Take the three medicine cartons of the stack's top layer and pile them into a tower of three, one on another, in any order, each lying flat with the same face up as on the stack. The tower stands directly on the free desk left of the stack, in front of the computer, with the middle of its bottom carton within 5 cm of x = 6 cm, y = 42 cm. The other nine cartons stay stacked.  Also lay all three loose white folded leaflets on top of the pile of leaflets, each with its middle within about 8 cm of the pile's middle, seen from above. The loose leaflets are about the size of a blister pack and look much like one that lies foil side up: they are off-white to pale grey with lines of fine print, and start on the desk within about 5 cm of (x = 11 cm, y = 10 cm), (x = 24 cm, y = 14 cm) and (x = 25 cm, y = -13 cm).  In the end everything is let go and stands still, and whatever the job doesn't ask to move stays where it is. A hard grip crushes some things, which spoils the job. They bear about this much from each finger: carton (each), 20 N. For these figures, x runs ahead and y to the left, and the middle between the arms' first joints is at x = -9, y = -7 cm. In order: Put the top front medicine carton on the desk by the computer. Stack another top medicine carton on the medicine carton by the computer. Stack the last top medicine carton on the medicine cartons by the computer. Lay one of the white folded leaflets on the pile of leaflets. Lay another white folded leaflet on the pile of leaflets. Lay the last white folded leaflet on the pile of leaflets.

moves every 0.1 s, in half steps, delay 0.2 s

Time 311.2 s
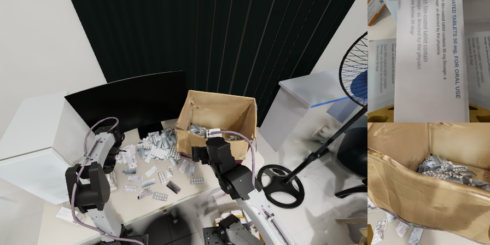C547 R523640345488551585599502512094 L396681342448582478465502594038

L577418429500570500500
L579422399496582501500
L545462369493572503500
L511502355489558504500
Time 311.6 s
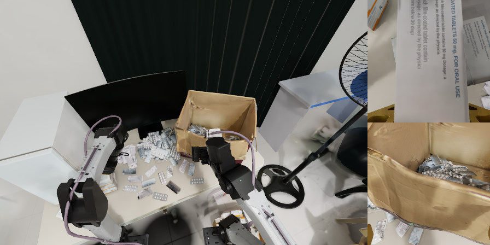C547 R523640345488551585599502512094 L408668330445584501497496600038

L465542359487536505500
L437564376487522505500
L412570395485516505500
L407570410481518502500
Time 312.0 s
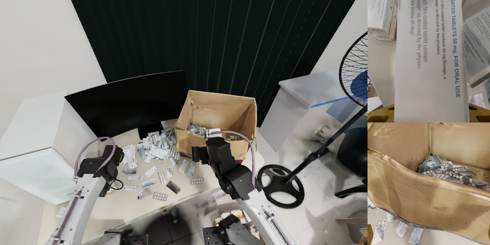C547 R523640345488551585599502512094 L404671310445582512511493599038

L409564431478526499500
L418564445472532496500
L430560466475538493500
L439558479480538489500
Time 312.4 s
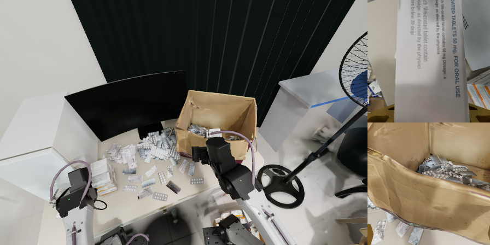C547 R523640345488551585599502512094 L383679296439579510508494600038

L457564491484534488500
L472572498488530487500
L493572503492524488500
L505568505494518489500
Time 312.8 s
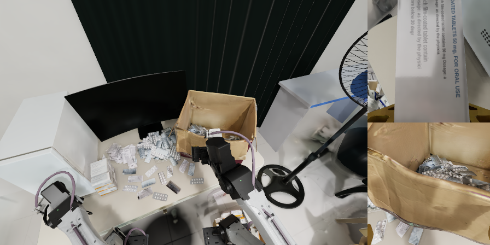C547 R523640345488551585599502512094 L373685293441580510516499599038

L511554506496514491500
L512544503498508491500
L510532500499506494500
L508524502499504494500
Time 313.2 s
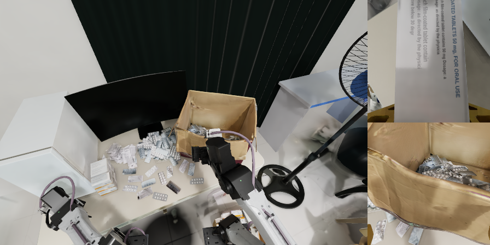C547 R523640345488551585599502512094 L372692293444582512522501597038

L508520502499504494500
L508518502499502494500
L508518502499502494500
L508518502499502494500
